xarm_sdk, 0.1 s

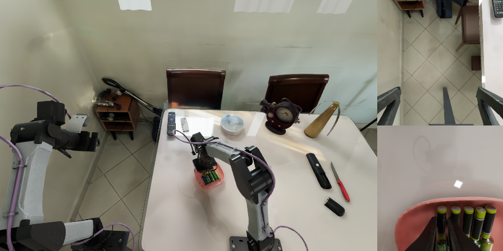R 328 -108 22, 7 3 -100, 41 -91 0, 13. L 277 356 305, 48 1 -88, -1 -100 -2, 90. Camera -109 -49 885, 64 2 -76, 4 -100 0
right.set_servo_cartesian([327.7, -107.9, 21.5, 179.9, -4.1, 24.3])
right.set_gripper_position(120)
left.set_servo_cartesian([277.0, 356.0, 305.2, -178.9, -28.9, -1.3])
left.set_gripper_position(849)

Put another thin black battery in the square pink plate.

right.set_servo_cartesian([330.7, -111.6, 34.6, 180.0, -5.3, 25.2])
right.set_gripper_position(122)
left.set_servo_cartesian([276.9, 356.2, 305.2, -178.9, -28.9, -1.2])
left.set_gripper_position(850)
